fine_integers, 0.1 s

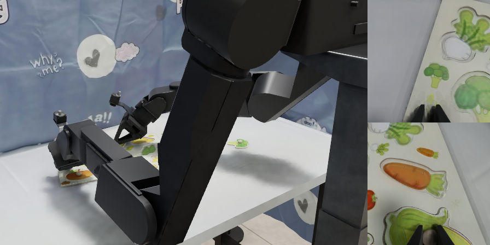R 578 99 21, 40 59 -70, 84 -54 1, 12. L 532 274 19, 69 -1 -72, -1 -100 0, 9. Camera -411 609 510, 74 -56 -37, -60 -80 0
57769,9926,2136,-22884,-12516,-9687,1173,53186,27387,1854,29112,-96,11628,934

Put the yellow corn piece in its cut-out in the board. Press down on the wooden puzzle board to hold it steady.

57703,9937,1885,-22920,-12504,-9589,0,52818,27397,1071,29195,-29,11240,1018
